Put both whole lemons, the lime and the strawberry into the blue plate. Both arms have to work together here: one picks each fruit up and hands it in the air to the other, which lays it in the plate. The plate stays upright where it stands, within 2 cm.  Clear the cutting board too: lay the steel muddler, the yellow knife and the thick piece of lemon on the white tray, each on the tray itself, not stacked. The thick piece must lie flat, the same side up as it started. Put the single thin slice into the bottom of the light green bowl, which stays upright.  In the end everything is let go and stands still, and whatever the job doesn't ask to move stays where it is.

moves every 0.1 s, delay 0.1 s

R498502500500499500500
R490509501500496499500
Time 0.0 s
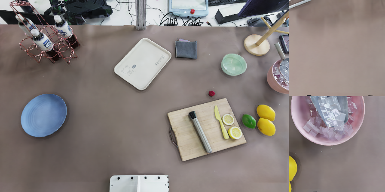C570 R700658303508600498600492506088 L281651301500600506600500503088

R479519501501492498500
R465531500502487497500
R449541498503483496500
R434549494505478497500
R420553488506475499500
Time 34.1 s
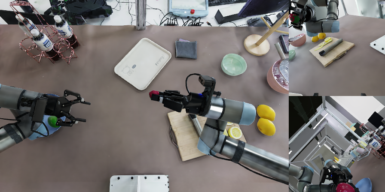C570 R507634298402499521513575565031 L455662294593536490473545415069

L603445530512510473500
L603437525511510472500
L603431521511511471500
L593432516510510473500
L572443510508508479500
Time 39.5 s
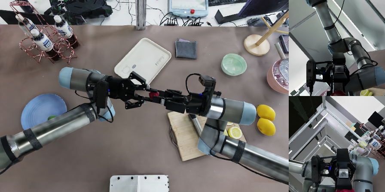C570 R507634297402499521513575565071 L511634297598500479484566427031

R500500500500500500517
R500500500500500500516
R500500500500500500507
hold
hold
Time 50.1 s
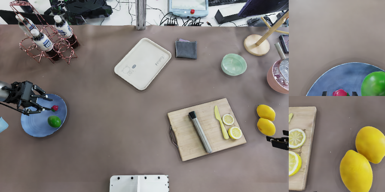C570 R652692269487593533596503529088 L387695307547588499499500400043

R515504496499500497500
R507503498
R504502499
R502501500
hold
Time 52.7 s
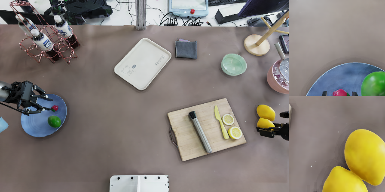C570 R651706282493594533598500522088 L387695307547588499499500400043

hold
hold
R500500499500500500460
R500500499500500501460
R500500499500500501460
hold
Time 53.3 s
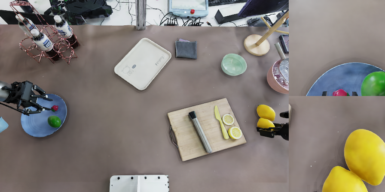C570 R651705282492594533597500522072 L387695307547588499499500400043

R501494499500500500460
R501489499500500500460
R501483499500500499460
R500478500500500500460
R500476501500500500460
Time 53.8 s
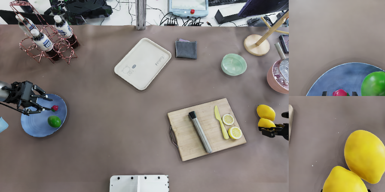C570 R651703282492594533597500522064 L387695307547588499499500400043

R500475501
R500477501
R500483501
R500489501
R500494501
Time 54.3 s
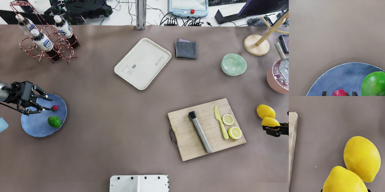C570 R651696282492594533597500522064 L387695307547588499499500400043

R500497500
hold
hold
hold
hold
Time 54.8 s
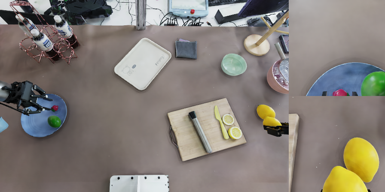C570 R651695282492594533597500522064 L387695307547588499499500400043

R490501505501499501490
R462502516503496504490
R418502531506492509490
R365498545509488514490
R379497539508489513490
R341487543510487518490
R377488530508490514490
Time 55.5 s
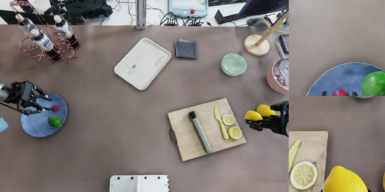C570 R623695292479590538595508531064 L387695307547588499499500400043

R338475531510487519490
R373478522508490515490
R333462520510488520490
R369468513508491516490
R402474508506493512490
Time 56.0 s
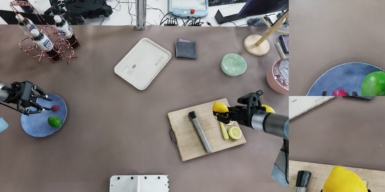C570 R580688300460581543588521543064 L387695307547588499499500400043

R372458504507492517490
R401465502505494513490
R360443497507491519490
R389453496506493515490
R367435490507492519490
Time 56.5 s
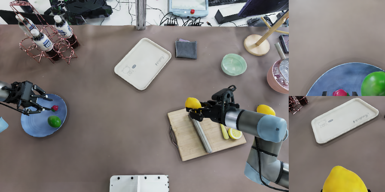C570 R546677302444570544580531552064 L387695307547588499499500400043

R399448491505494515490
R389437486505494517490
R395434484505494517490
R410441485504495515490
R435456488503497511490
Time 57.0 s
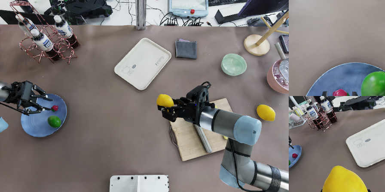C570 R513659299431557544570540558064 L387695307547588499499500400043

R459472492502498507490
R478484495501499504490
R488492497
R494495498
R496497499
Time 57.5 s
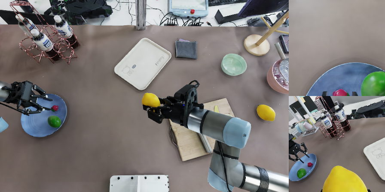C570 R504653297427552544567543560064 L387695307547588499499500400043

R497498499
R498499499
hold
hold
hold
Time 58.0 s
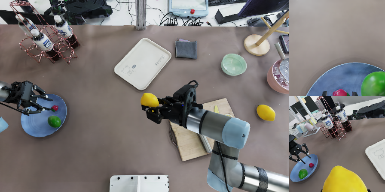C570 R503652296427552544567544560064 L388695307547588500498500400043

L513497503503504498500
L549488511509515492500
L601473520519531483500
L658453523530548473500
L639457519527542476500
L606466511521532482500
L630450504527539476500
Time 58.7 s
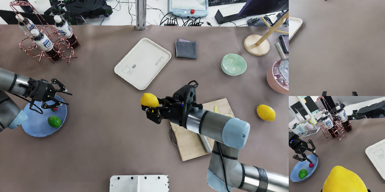C570 R503652296427552544567544560064 L422684313564577498465527410043

L599461500521529482500
L641436492531542472500
L612448491525533478500
L639427480533541470500
L606443481526531476500
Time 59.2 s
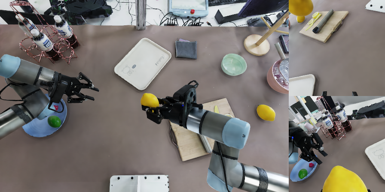C570 R503652296427552544567543560064 L458668311579560490448560439043

L619428472531535471500
L588445476523526478500
L589440471525526476500
L573448474521522479500
L554461479516516484500
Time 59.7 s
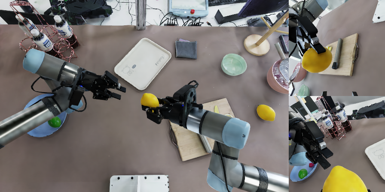C570 R503652296427552544567543560064 L485652305588544480452583471043

L535475486510510490500
L520486491506506494500
L510493495503503497500
L505497497
L503499498
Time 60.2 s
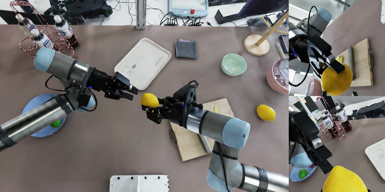C570 R503652296427552544567543560064 L493645301589538476458589482043

L502500498
hold
hold
hold
hold
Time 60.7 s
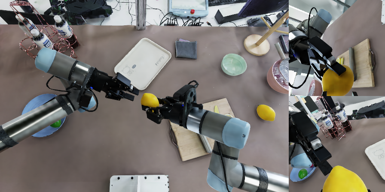C570 R503652296427552544567543560064 L494645301589538476458589483043

hold
L499500501499500501540
L499500501499500501540
L499500501500500501540
L499500501500500500540
L500499501500500500534
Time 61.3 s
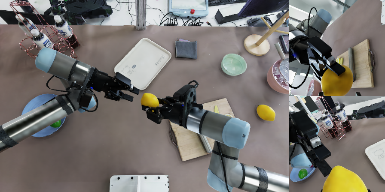C570 R503652296427552544567543560064 L493646301589538476457589482075

L500499500500500500520
L500499500500500500507
L500499500500500500505
hold
hold
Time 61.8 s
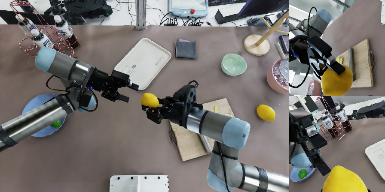C570 R503652296427552544567543560064 L493645301589538476457589482088

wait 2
L518507493
L550521479
L566528471
L558526474
L542519480
L524512488
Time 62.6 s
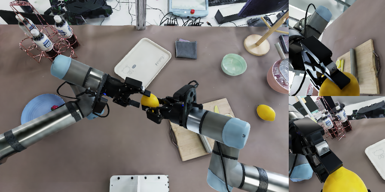C570 R503652296427552544567543560064 L507650295589538476457589482088

L512507493
L506505496
L503503498
L501502499
hold
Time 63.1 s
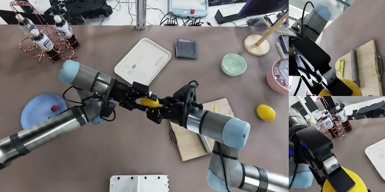C570 R503652296427552544567543560064 L510652293589538476457589482088

hold
L499500500500500500460
L499500500500500500460
L499500500500500500460
hold
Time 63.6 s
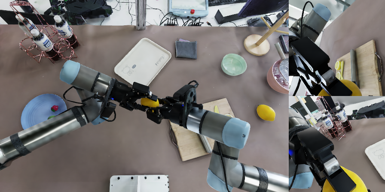C570 R503652296427552544567543560064 L510652293589538476457589482077

L499500500500500500460
L500500500500500500460
L500500500500500500460
L500500500500500500460
hold
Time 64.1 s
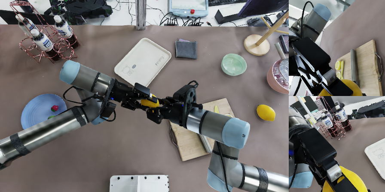C570 R503653296427552544567543560064 L510652294589538476457589482069

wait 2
R500498500500500501525
R500498501500500501525
R500498501500500501525
R500499501500500500525
R500499500500500500524
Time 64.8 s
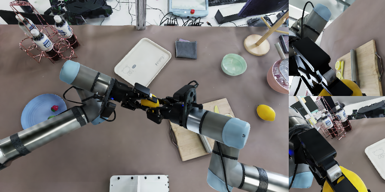C570 R503652297426551544567544560079 L510652293589538476457589482069

R500501500500500499509
hold
hold
hold
L490506505499498502490
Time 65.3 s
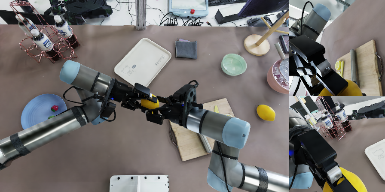C570 R503652297427552544567543560088 L510652294589538476457589482069

L461522520496494509490
L416542540490487520490
L361561560483478531490
L376553552484480527490
L403538538488484520490
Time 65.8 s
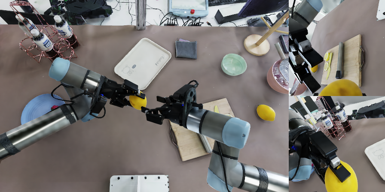C570 R503652297427552544567543560088 L489663304584552482445578469069

L371542539483478525490
L399531528487482519490
L344540533479472527490
L374530524483477521490
L327533520476467527490
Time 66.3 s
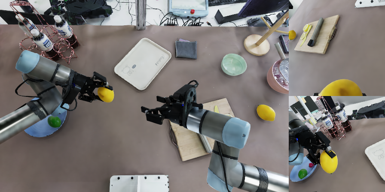C570 R503652297427552544567543560088 L448676315571570490439554442069

L365523512481474520490
L398515507486480515490
L369514498481472518490
L399509496485478513490
L361509485479468517490
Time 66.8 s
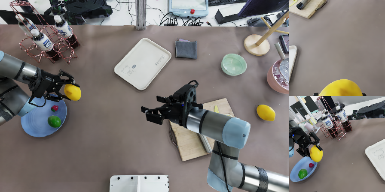C570 R503652297427552544567543560088 L414682317559580492447532421069

L391505486483475513490
L374503476480469514490
L379500470480469513490
L396498470482472511490
L425497477487479508490
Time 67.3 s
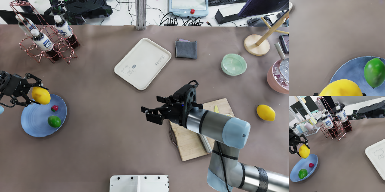C570 R503652297427552544567543560088 L377684311549587492471508405069

L454497484492487505490
L476498492496493502490
L489498496498497501490
L495499499
L498499500
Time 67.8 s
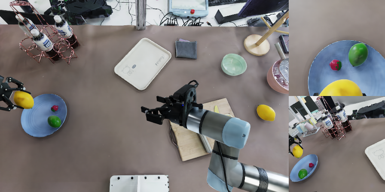C570 R503652297427552544567543560088 L366683308546588491482500402069

hold
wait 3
L505512501500503500490
L516540502500510500490
L527568500500517500490
L531576499500518500490
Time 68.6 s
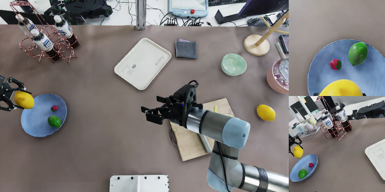C570 R503652297427552544567543560088 L367688308546588489478500403069

L525561498500515500490
L517541497500510500490
L510523498500506500490
L505512498
L503507499
